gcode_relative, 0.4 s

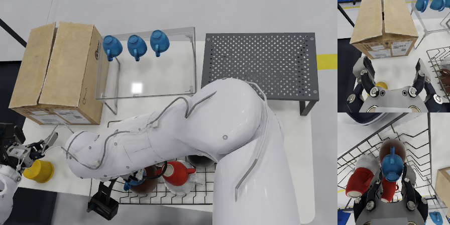R 279 49 115, 0 -2 -100, 43 90 -2, 49. L 381 318 183, 90 -9 -42, -10 -99 0, 106. Camera 155 -209 887, 36 19 -91, 6 -98 -18

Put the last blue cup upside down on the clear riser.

T1 G91 G1 X0.0 Y0.1 Z-1.4 A-0.2 B0.2 C18.5 S25.3
T2 G91 G1 X0.0 Y0.0 Z0.0 A0.0 B0.0 C0.0 S106.4
